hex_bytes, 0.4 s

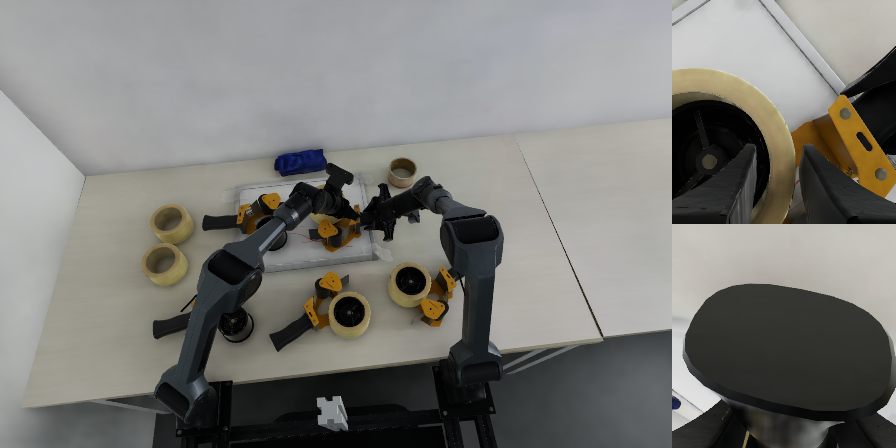R 77 962 566, -60 79 13, 5 20 -98, 46. L -8 909 578, 26 88 40, 83 1 -56, 25. Camera 1001, -2 87 50, 100 2 0

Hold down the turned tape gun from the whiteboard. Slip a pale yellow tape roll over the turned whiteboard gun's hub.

800800800800800800FE380C7FF7FC80A7FF80FA49
